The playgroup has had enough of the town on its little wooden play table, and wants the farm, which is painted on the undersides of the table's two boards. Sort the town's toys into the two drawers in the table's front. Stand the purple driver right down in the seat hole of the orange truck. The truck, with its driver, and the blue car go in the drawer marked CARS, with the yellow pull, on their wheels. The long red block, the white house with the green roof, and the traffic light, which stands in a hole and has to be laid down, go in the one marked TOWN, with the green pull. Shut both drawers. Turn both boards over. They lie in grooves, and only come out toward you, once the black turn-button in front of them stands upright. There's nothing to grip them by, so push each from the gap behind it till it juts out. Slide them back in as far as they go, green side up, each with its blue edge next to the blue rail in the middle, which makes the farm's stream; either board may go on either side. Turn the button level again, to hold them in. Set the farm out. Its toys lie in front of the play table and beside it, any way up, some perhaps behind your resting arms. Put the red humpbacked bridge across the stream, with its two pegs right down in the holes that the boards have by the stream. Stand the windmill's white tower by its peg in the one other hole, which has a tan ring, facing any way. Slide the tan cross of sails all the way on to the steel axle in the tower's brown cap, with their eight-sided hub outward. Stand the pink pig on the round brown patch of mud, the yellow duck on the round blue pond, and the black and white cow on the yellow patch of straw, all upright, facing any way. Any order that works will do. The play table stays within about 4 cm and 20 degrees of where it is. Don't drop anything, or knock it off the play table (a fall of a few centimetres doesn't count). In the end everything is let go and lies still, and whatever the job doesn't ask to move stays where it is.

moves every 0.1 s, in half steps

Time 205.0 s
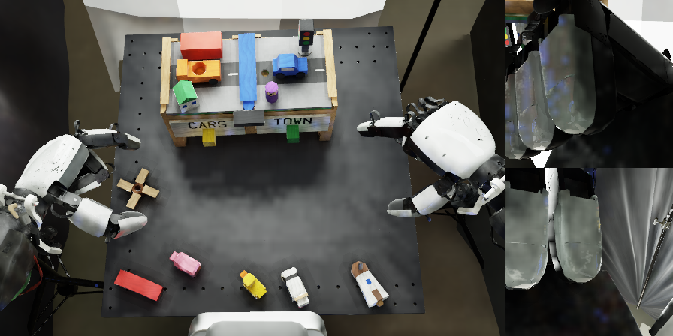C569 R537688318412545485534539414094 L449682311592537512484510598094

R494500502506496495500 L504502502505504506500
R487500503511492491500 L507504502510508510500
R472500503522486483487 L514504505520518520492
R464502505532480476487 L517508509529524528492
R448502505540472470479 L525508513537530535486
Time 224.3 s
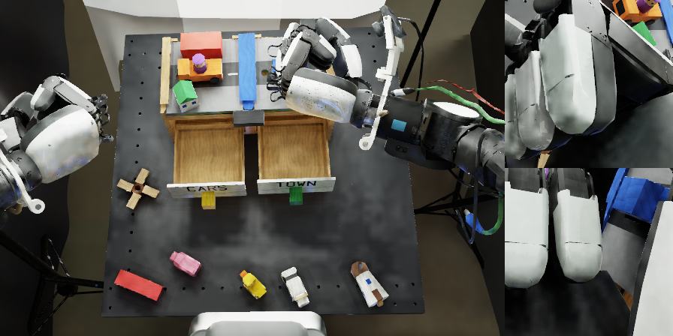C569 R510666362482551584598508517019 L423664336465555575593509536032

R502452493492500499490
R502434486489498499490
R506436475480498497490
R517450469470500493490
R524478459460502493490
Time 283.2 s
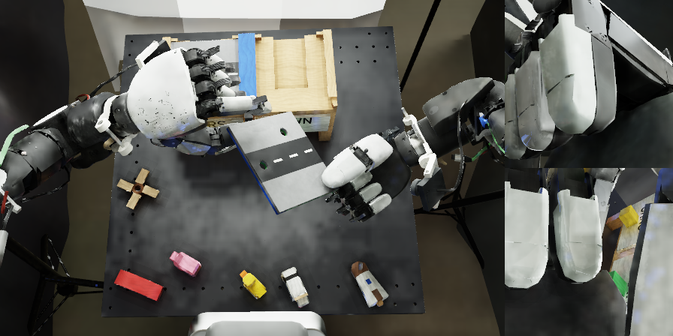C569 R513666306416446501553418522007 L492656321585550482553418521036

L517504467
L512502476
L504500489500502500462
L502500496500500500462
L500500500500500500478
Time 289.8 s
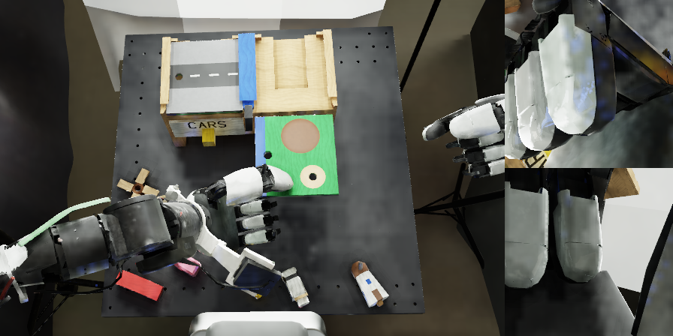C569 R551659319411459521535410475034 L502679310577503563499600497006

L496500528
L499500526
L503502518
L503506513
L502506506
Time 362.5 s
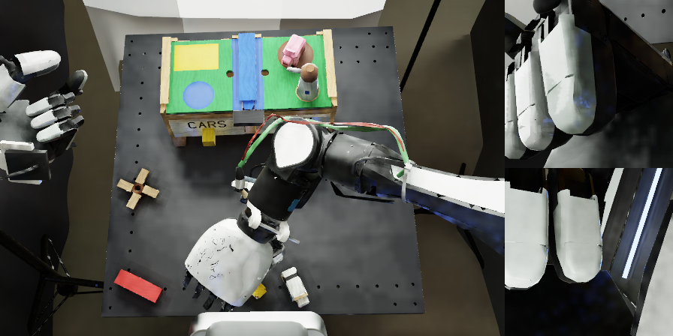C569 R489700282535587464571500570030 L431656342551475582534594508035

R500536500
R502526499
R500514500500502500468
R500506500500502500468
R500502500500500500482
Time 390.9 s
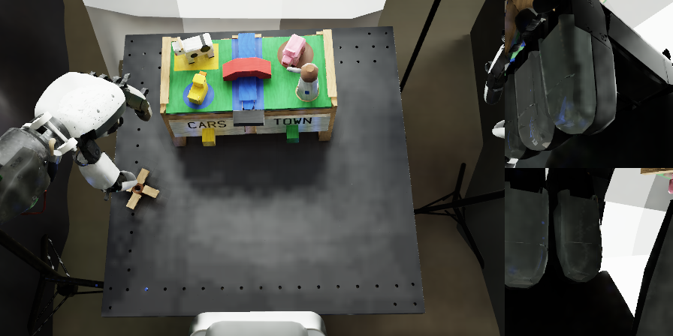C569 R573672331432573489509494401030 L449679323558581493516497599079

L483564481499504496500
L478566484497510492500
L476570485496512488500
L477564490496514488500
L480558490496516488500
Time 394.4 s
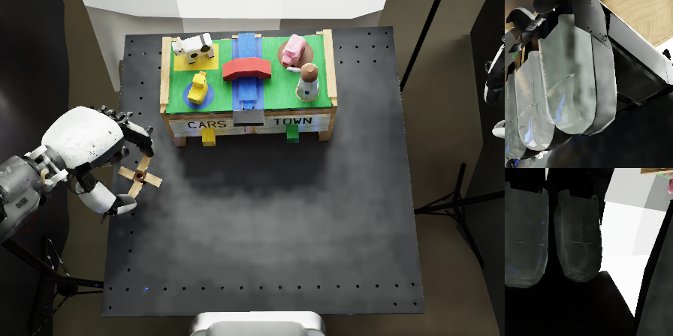C569 R573672331432573489509494401030 L447693319565575484531494595064

L531400517522502509490
L532404516522502509490
L532410516522502509490
L533414513520502507490
L533420513518502507490
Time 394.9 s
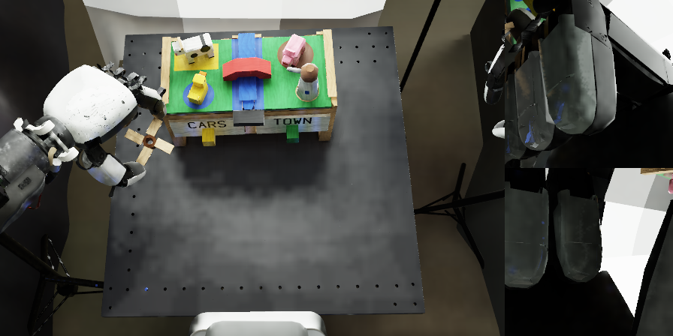C569 R573672331432573489509494401030 L456671324558581497535479591064

L534424514518502507490
L539438518512498509490
L547452519504496512490
L555472523501496524490
L570482522503500533490
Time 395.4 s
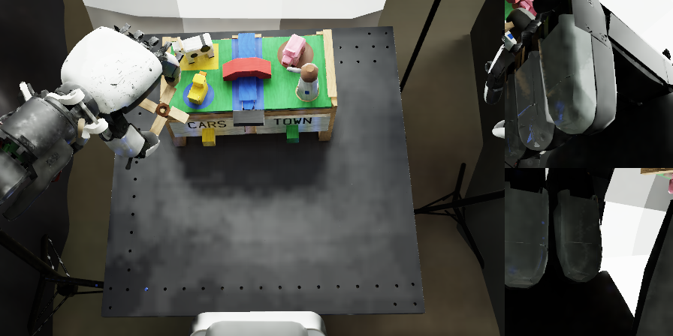C569 R573672331432573489509494401030 L463660330545589505534478591064

L571490521510502546490
L573494520513506553490
L572498515515508556490
L571498514517510558490
L567498515518506557490
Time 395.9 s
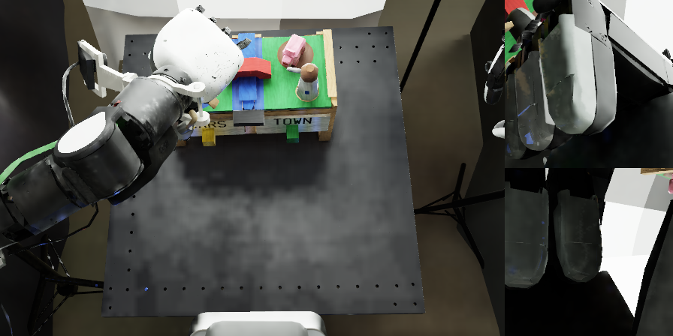C569 R573672331432573489509494401030 L475659335500599517544485589064

L567498515520502555490
L564500514525494552490
L565504513528488544490
L565506513534480537490
L564510511537474532490
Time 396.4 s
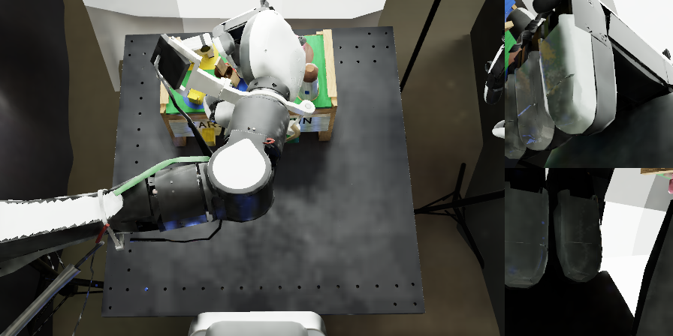C569 R573672331432573489509494401030 L485658341458583537538479590064

L563510510537472529490
L562510508538472526490
L557510509537474525490
L554512509533476523490
L548516506526480518490
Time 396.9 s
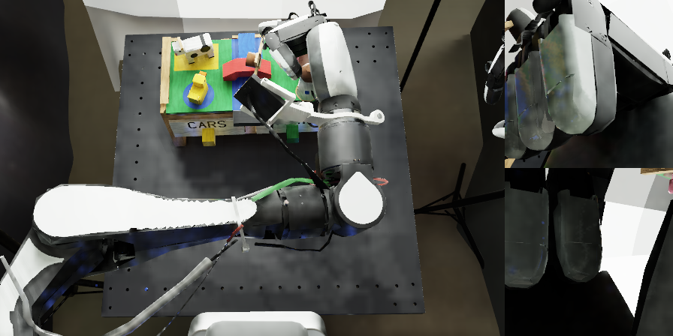C569 R573672331432573489509494401030 L494659344434559547525458587064

L541518504521484514490
L533520500514490509490
L524522499509492506490
L516518498
L512512499
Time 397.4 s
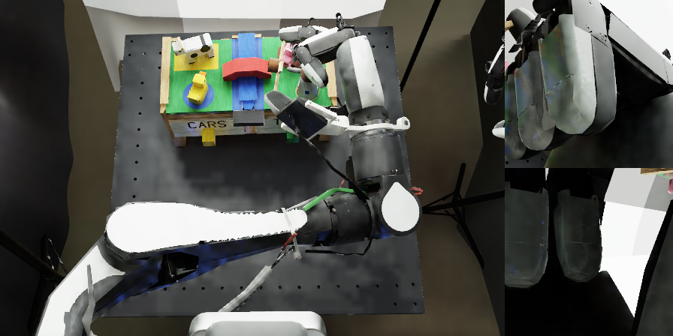C569 R573672331432573489509494401030 L501663345426549547521450584064

L504506499
L503502500
hold
hold
hold
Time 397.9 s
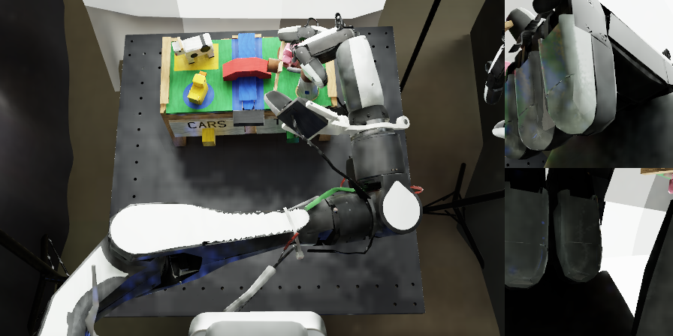C569 R573672331432573489509494401030 L501664345426548546520450584064

hold
L503500500
L506502501
L512504499500502503490
L518504497
L520506497
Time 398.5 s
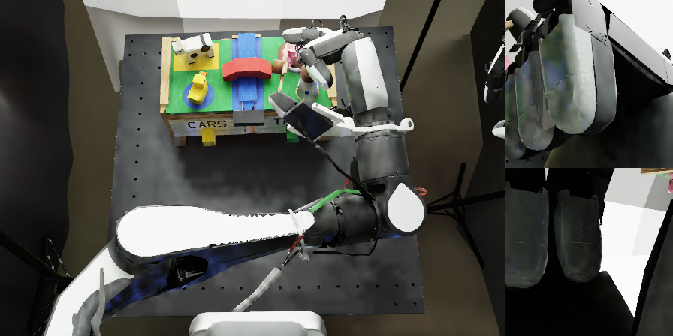C569 R573672331432573489509494401030 L503664345426548547521450584064

L520504497
L516502498
L512502499
L506500498
hold
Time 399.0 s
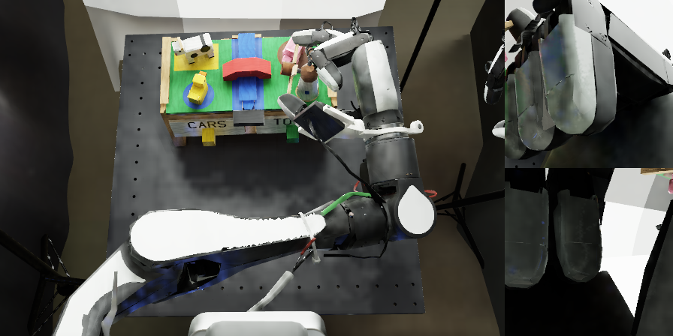C569 R573672331432573489509494401030 L506665345426548547521450584064

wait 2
L503500500
L506500501
L509502498
L512502499
L512502499
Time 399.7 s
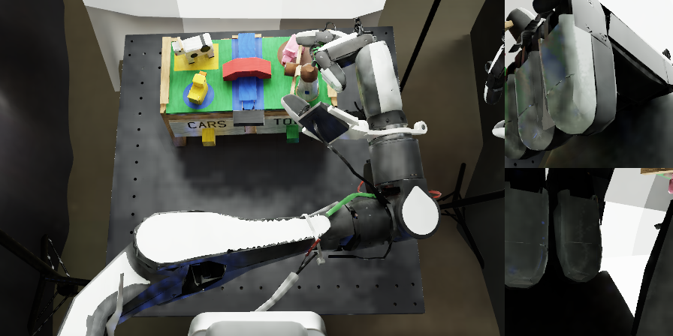C569 R573672331432573489509494401030 L507665344426548547521450584064

L509500498
L504500499
hold
hold
hold
L500500500500500500523
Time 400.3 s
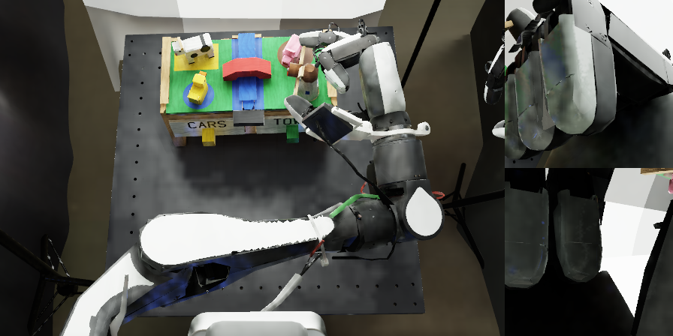C569 R573672331432573489509494401030 L508665344426548547521450584064

L500500500500500500523
L500500500500500500520
L500500500500500500512
L500500500500500500507
L500500500500500500505
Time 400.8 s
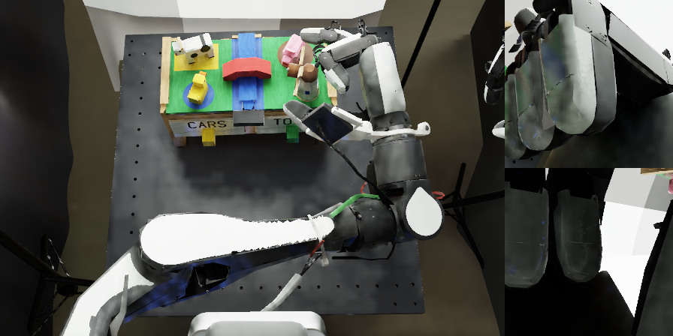C569 R573672331432573489509494401030 L508665344426548547521450584077

L500500500500500500505
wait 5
L503496498
L505492494
L512484483
L520476477
L530466467
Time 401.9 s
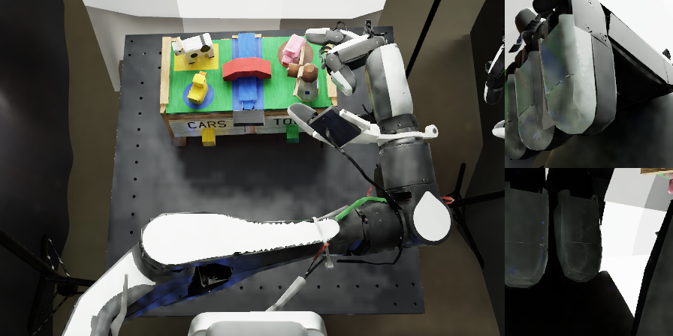C569 R573672331432573489509494401030 L510662341425547547521450584079

L534460459
L523460457499502498500
L510464460498502501500
L478478469495502504500
L451490475492502506500
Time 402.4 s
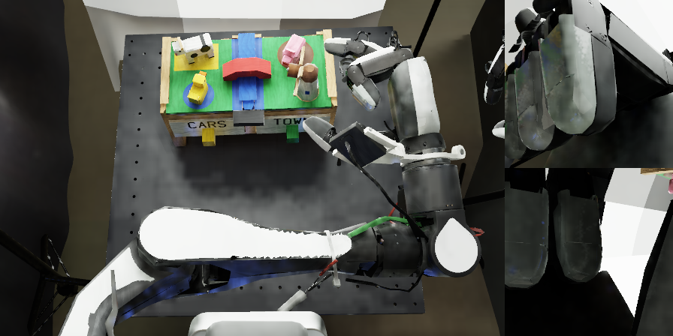C569 R573672331432573489509494401030 L513654332425546548525453585079

L415498484490502510500
L394504490489502511500
L377510491487502513500
L366510489488500514500
L360506489487502515500
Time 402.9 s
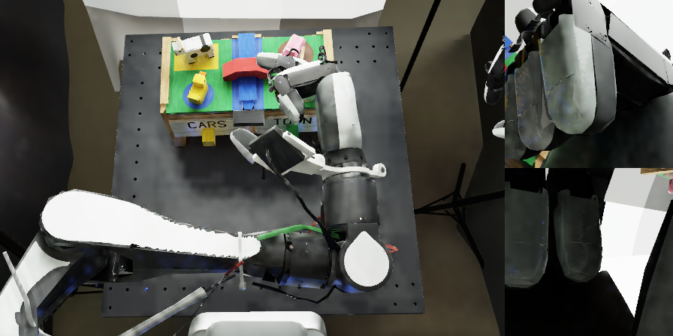C569 R573672331432573489509494401030 L489655328422543546532464588079

L357506488487502515500
L355506488487502515500
L355506485488502517500
L355504485486502518500
L357502484486500518500
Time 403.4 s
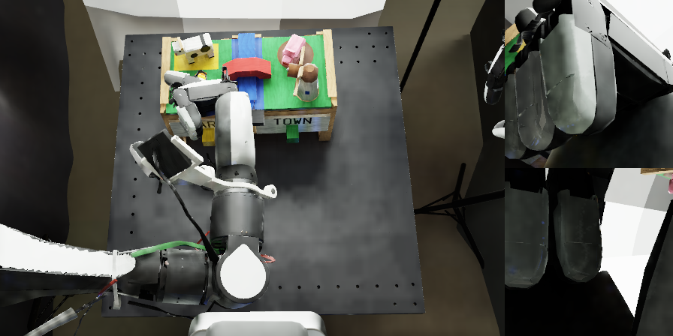C569 R573672331432573489509494401030 L459657325419537545540479589079

L357500484488500517500
L358502483488500517500
L372500484489500516500
L386496486491500514500
L417492490494498512500
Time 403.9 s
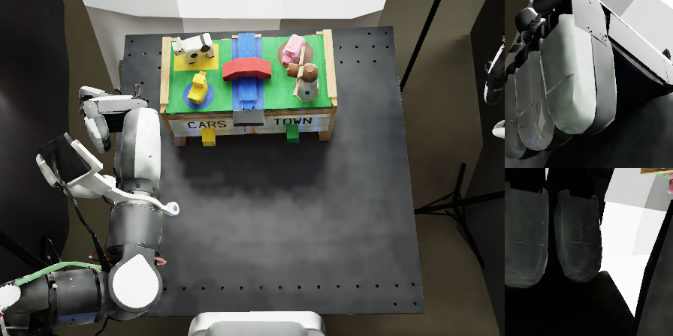C569 R573672331432573489509494401030 L433659323416532543543492590079

L440494493496498508500
L472496496
L488498497
L496498498
hold
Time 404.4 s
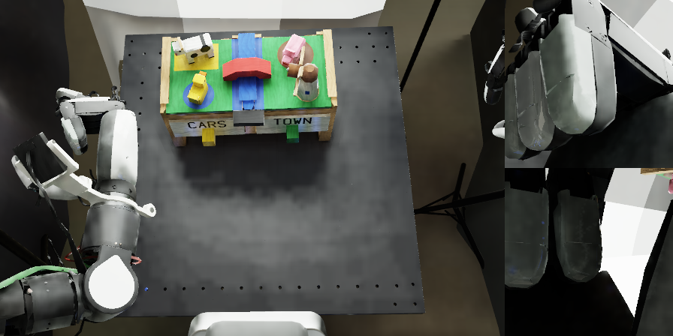C569 R573672331432573489509494401031 L426658322415530542543495590079

hold
hold
hold
hold
hold
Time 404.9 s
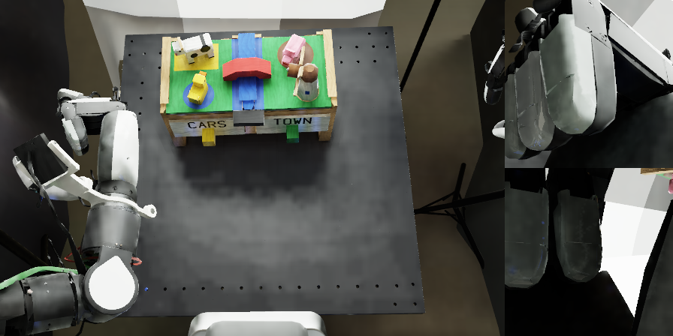C569 R573672331432573489509494401031 L426658322415531542543495590079

hold
hold
hold
hold
hold
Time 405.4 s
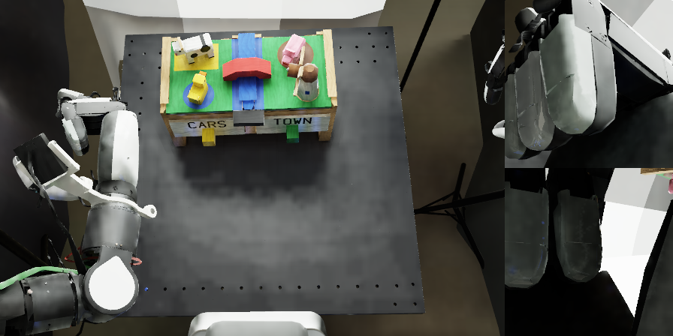C569 R573672331432573489509494401031 L426658322415531542543495590079

hold
hold
hold
hold
hold
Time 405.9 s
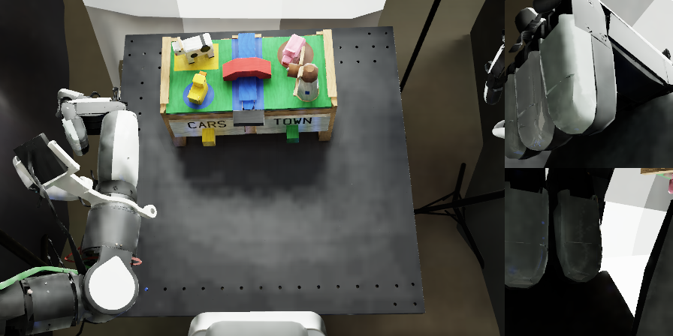C569 R573672331432573489509494401031 L426659322415531542543495590079

done
